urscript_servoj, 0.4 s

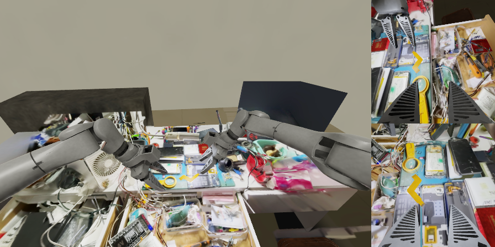R joints 10 -33 -72 -63 15 -19 63, 598 -56 43, 3 51 -86, 100 -3 2, 75. L joints 25 64 35 -122 -8 37 -65, 460 128 109, 13 -48 -87, -99 0 -15, 70. Base. Camera 50 25 666, 84 1 -54, 0 -100 -1
servoj([0.1818, -0.5758, -1.2653, -1.1030, 0.2688, -0.3336, 1.1071]) # right
rq_move(97) # right
servoj([0.4334, 1.1208, 0.6104, -2.1243, -0.1368, 0.6398, -1.1412]) # left
rq_move(105) # left
set_base([0.000, 0.000, 0.0000])

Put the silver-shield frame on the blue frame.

servoj([0.1743, -0.5735, -1.2654, -1.0950, 0.2688, -0.3221, 1.0923]) # right
rq_move(162) # right
rq_move(106) # left
set_base([0.000, 0.000, 0.0007])
